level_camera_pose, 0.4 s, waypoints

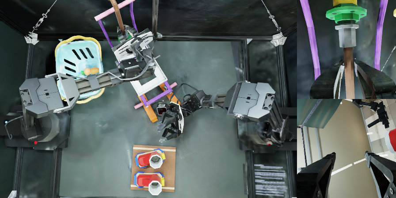R 36 698 -30, -68 -44 -58, 17 68 -71, 49. L -107 655 363, -49 32 81, -86 0 -52, 12. Camera 866, -1 99 15, 100 1 0
R509674243432456442517568429049 L473664341451532581414500448012

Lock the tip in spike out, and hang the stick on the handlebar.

R509674243432456442517568429050 L473669341450531581415500448000
